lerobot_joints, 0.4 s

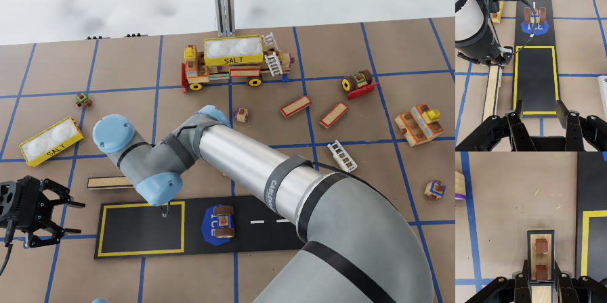R joints 132 -47 78 -122 -91 -228, 457 211 15, 0 0 -100, -100 0 0, 32. L joints -50 -70 -132 -87 68 133, 330 344 162, 0 -48 -88, -100 -1 0, 54. Camera 197 -27 807, 40 4 -92, -3 -100 -6
{"right_j1.pos": 132.0, "right_j2.pos": -46.5, "right_j3.pos": 77.8, "right_j4.pos": -122.1, "right_j5.pos": -90.8, "right_j6.pos": -227.6, "right_grip.pos": 36, "left_j1.pos": -49.9, "left_j2.pos": -70.4, "left_j3.pos": -131.7, "left_j4.pos": -86.8, "left_j5.pos": 68.3, "left_j6.pos": 132.7, "left_grip.pos": 61}

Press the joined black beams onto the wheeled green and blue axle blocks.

{"right_j1.pos": 132.0, "right_j2.pos": -48.1, "right_j3.pos": 77.0, "right_j4.pos": -119.5, "right_j5.pos": -90.8, "right_j6.pos": -227.6, "right_grip.pos": 0, "left_j1.pos": -49.9, "left_j2.pos": -70.4, "left_j3.pos": -131.7, "left_j4.pos": -86.8, "left_j5.pos": 68.3, "left_j6.pos": 132.7, "left_grip.pos": 61}
